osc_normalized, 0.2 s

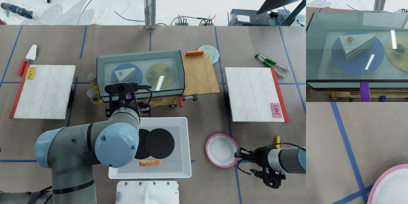R 202 -415 34, 7 19 -98, 36 91 20, 34. L 385 52 245, 57 5 -82, 8 -100 0, 41. Camera 177 -26 811, 35 -1 -94, -2 -100 0

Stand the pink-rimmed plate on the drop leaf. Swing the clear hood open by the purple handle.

[0.005, 0.005, -0.021, 0.000, 0.000, 0.000, 0.21, 0.030, 0.000, -0.045, 0.000, 0.000, 0.000, 0.09]
